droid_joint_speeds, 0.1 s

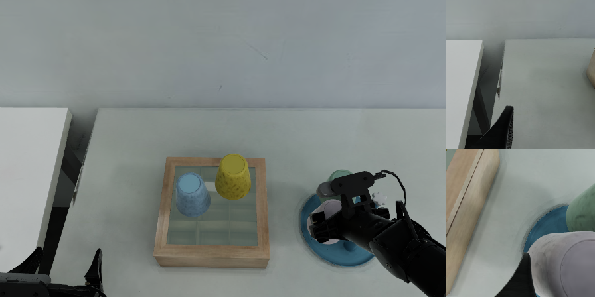R joints 25 67 -30 -13 25 19, 257 -210 122, 54 13 -83, 24 -97 1, 72. L joints 0 0 1 -8 22 7, 174 286 156, 94 -2 -33, -4 -100 -4, 100. Camera 3 5 763, 55 0 -84, -1 -100 -1

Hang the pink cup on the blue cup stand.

[0.03, -0.38, -0.48, 0.16, 0.84, -0.19, 0.28, 0.00, 0.00, 0.00, 0.00, 0.00, 0.00, 0.00]
